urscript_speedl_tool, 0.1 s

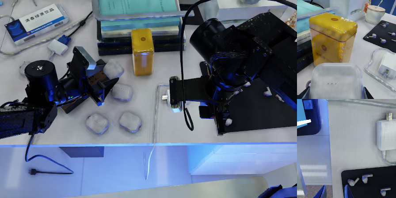R 143 523 229, -7 100 -1, -2 1 100, 21. L -93 591 363, 79 25 56, 60 -14 -78, 59. Camera 688, 2 90 44, 100 -3 0

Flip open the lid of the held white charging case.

speedl(in_tool([0.057, 0.040, 0.018, -0.02, 0.04, 0.01]), a=5) # right
rq_move(197) # right
speedl(in_tool([-0.009, 0.223, 0.141, -0.86, 0.31, 0.21]), a=5) # left
rq_move(200) # left
